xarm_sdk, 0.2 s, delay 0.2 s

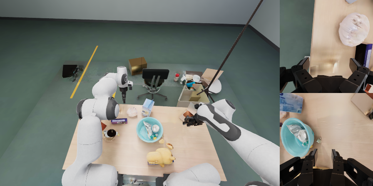R 356 -324 225, 4 42 -91, -9 -90 -42, 32. L 632 179 102, -38 -5 -92, -92 -11 38, 85. Camera -44 24 1064, 63 1 -78, 4 -100 2
right.set_servo_cartesian([356.3, -324.4, 225.2, -155.0, -0.1, -5.8])
right.set_gripper_position(315)
left.set_servo_cartesian([632.0, 178.9, 101.7, 157.6, -0.2, -83.1])
left.set_gripper_position(848)

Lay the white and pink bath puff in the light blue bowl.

right.set_servo_cartesian([356.3, -324.4, 225.3, -154.9, -0.1, -5.9])
right.set_gripper_position(316)
left.set_servo_cartesian([602.3, 148.5, 108.3, 157.6, -1.9, -83.3])
left.set_gripper_position(850)
